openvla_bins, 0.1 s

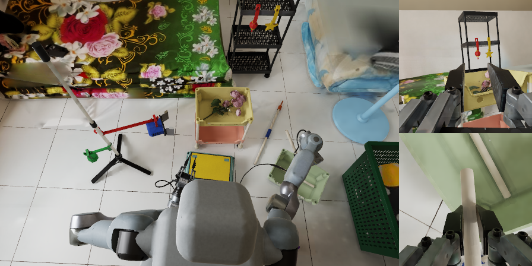R 585 151 1468, 15 34 93, -86 50 -5, 15. L -32 112 1154, 33 -94 12, 95 32 -5, 25. Camera 1535, 2 -45 -89

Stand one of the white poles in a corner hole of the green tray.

123 119 129 137 123 137 0 128 128 128 128 128 128 65
